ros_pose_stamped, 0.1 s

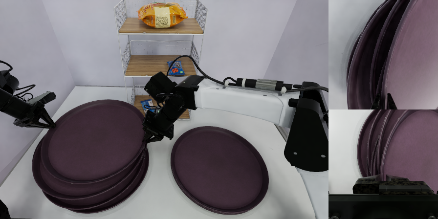R 267 65 144, -4 54 -84, 11 84 54, 10. L 321 412 145, 14 -52 -84, -16 -85 50, 9. Camera -84 5 589, 75 0 -66, 1 -100 1
right_pose: {position: {x: 0.2675, y: 0.0654, z: 0.1436}, orientation: {x: -0.045, y: -0.958, z: -0.281, w: 0.037}}
right_gripper: {position: 0.0100}
left_pose: {position: {x: 0.3214, y: 0.4125, z: 0.1449}, orientation: {x: 0.958, y: -0.056, z: 0.089, w: 0.267}}
left_gripper: {position: 0.0088}

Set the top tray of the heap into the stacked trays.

right_pose: {position: {x: 0.2703, y: 0.0672, z: 0.1377}, orientation: {x: -0.045, y: -0.959, z: -0.278, w: 0.034}}
right_gripper: {position: 0.0000}
left_pose: {position: {x: 0.3221, y: 0.4135, z: 0.1459}, orientation: {x: 0.959, y: -0.057, z: 0.092, w: 0.263}}
left_gripper: {position: 0.0000}
